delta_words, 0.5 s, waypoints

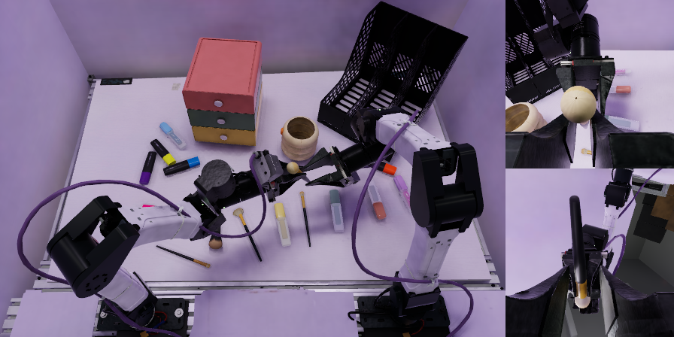R 106 765 451, -87 42 -25, 35 17 -92, 33. L 86 719 438, 94 -11 32, 33 19 -92, 13. Camera 942, -2 85 53, 100 3 0

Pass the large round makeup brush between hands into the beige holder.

R right 66 up 18 away 12 tipaway 27 ccw 6 tipright 7 open 1 L left 3 down 14 away 33 tipnear 11 ccw 6 tipleft 6 close 13
